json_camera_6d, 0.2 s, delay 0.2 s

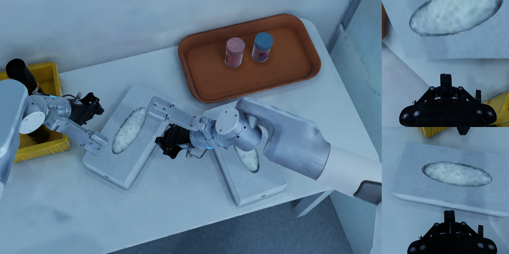R -74 35 1028, -67 10 73, 28 -88 38, 0. L -232 -42 1060, 41 -2 91, -60 75 29, 0. Camera 1049, 0 -40 -92
{"right": {"position": [-0.074, 0.035, 1.028], "rotation": [-0.686, -0.463, -0.561, 0.281, -0.880, 0.382], "gripper": 0.000}, "left": {"position": [-0.232, -0.042, 1.060], "rotation": [0.687, 0.666, -0.290, -0.602, 0.746, 0.286], "gripper": 0.000}}

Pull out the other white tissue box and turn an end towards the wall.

{"right": {"position": [-0.077, 0.053, 1.070], "rotation": [-0.690, -0.465, -0.555, 0.282, -0.879, 0.385], "gripper": 0.000}, "left": {"position": [-0.233, -0.025, 1.103], "rotation": [0.688, 0.662, -0.296, -0.601, 0.749, 0.279], "gripper": 0.000}}
